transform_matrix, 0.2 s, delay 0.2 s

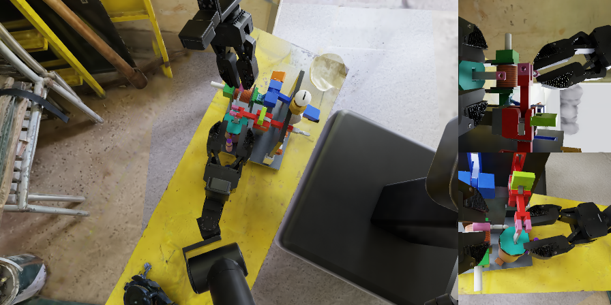R 421 -16 214, -40 36 -84, 92 11 -39, 11. L 398 66 144, 21 -97 -12, -98 -21 -2, 35. Camera 314 268 913, 9 -18 -98, -90 -44 0
right matrix: 0.050 0.917 -0.397 0.421 0.927 0.105 0.359 -0.016 0.371 -0.386 -0.845 0.214; gripper: 0.011
left matrix: 0.009 -0.977 0.215 0.398 -0.126 -0.214 -0.969 0.066 0.992 -0.019 -0.125 0.144; gripper: 0.035

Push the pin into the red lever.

right matrix: 0.049 0.917 -0.396 0.421 0.927 0.106 0.359 -0.016 0.371 -0.385 -0.845 0.214; gripper: 0.000
left matrix: 0.008 -0.977 0.213 0.400 -0.130 -0.213 -0.968 0.057 0.992 -0.020 -0.128 0.142; gripper: 0.034
